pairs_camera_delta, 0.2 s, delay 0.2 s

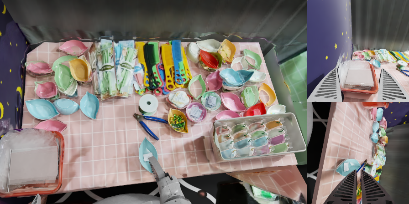R -2 197 838, -32 -47 82, -14 -83 -54, 11. L -344 241 611, -15 -72 68, 99 -8 13, 119. Camera 941, 10 -37 -92

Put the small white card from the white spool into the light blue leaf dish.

R: position x=+21 y=+7 z=-20 rotation rx=+1.3 ry=+0.6 rz=+3.5 grip=+1
